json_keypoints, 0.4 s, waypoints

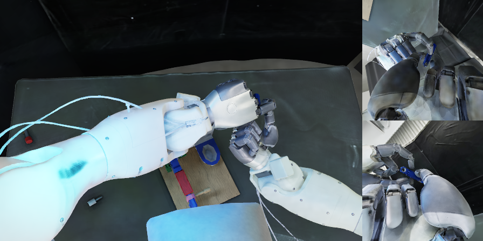R 453 -144 340, 58 -13 80, -23 -97 1, 14, tips -38 -85 195, -36 -104 194, -20 -77 98, -1 -80 91, 17 -86 81. L 441 -138 350, 41 -52 -75, 27 -71 65, 27, tips -46 80 196, -44 115 195, -20 75 101, 1 78 94, 18 84 83. Camera 176 51 1037, 33 -2 -94, -6 -100 0
{"right": {"points": [383.1, -128.1, 243.3, 456.8, -127.5, 339.4, 449.1, -160.3, 339.6], "thumb": [-38.5, -85.0, 194.6], "index": [-36.0, -104.0, 193.9], "middle": [-20.4, -77.1, 98.0], "ring": [-0.7, -80.1, 91.2], "little": [16.9, -86.3, 80.9]}, "left": {"points": [391.3, -75.6, 440.0, 447.0, -155.4, 365.8, 434.3, -121.5, 335.0], "thumb": [-46.1, 79.8, 195.6], "index": [-44.2, 114.6, 195.3], "middle": [-20.3, 75.3, 100.7], "ring": [0.6, 77.6, 94.5], "little": [18.3, 83.7, 82.6]}}

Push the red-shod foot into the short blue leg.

{"right": {"points": [383.1, -128.4, 243.1, 455.2, -134.2, 339.3, 450.7, -153.7, 339.5], "thumb": [-38.6, -84.9, 194.7], "middle": [-20.3, -76.9, 98.2], "ring": [-0.6, -80.0, 91.3]}, "left": {"points": [382.1, -64.2, 456.6, 438.1, -144.6, 383.0, 424.8, -108.9, 350.8], "ring": [0.5, 77.7, 94.3]}}
